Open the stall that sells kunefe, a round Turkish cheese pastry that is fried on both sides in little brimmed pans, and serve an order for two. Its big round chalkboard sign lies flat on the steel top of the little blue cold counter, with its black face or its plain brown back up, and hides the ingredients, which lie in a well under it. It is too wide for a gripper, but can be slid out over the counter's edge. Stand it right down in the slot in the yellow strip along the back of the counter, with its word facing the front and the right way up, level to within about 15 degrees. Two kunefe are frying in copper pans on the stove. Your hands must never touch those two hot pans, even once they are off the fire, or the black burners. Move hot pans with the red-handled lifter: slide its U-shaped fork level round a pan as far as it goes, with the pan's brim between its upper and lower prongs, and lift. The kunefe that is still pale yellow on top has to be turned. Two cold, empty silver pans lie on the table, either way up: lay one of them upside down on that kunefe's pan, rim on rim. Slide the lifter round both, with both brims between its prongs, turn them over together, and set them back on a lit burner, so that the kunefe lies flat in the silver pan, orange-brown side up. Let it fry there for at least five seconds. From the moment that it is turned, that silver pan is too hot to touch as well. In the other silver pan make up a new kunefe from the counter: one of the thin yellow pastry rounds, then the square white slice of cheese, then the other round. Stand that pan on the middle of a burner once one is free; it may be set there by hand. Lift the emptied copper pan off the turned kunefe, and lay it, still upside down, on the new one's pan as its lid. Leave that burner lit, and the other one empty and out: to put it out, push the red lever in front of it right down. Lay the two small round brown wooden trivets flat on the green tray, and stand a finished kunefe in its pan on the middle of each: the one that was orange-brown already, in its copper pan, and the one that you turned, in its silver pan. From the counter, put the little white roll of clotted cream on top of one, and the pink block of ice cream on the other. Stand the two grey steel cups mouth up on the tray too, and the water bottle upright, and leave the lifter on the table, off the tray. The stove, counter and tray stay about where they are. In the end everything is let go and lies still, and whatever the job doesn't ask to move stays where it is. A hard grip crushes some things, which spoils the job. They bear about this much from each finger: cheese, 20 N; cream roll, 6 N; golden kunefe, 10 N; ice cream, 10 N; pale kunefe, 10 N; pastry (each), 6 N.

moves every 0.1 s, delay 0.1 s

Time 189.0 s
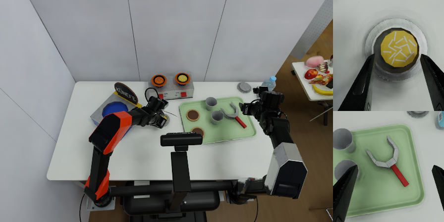C558 R604688379505562578600499495085 L499729381533583545580500440053

R512527528501505499500 L477470493503496498500
R512527528501505500500 L473474494503495498500
R511527528501505500500 L468476495504494498500
R512527527501505500500 L465478496504493498500
R508519517500503500500 L477483498504496498500
